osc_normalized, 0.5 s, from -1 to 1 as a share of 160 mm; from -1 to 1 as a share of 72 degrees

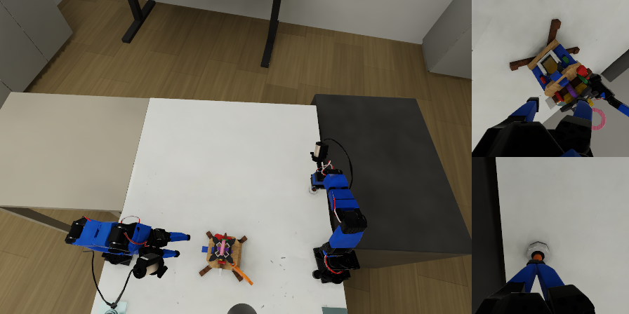R 240 -270 38, 13 3 -99, -12 99 1, 0. L -6 122 144, -4 -73 -68, 71 -51 49, 45. Camera -90 -19 824, 47 2 -88, 8 -100 2

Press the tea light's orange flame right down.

[0.009, -0.014, 0.073, 0.000, -0.004, 0.000, 0.30, 0.000, 0.000, 0.000, 0.000, 0.000, 0.000, 0.19]
